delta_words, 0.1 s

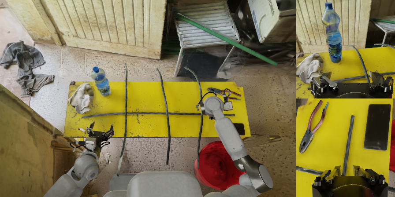R 381 1304 452, 22 95 23, 15 20 -97, 27. L -206 1187 351, 10 57 81, 99 0 -12, 88. Camera 1407, 2 92 38, 100 -2 0

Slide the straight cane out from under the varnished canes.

R right 8 down 6 away 4 tipnear 1 cw 4 close 1
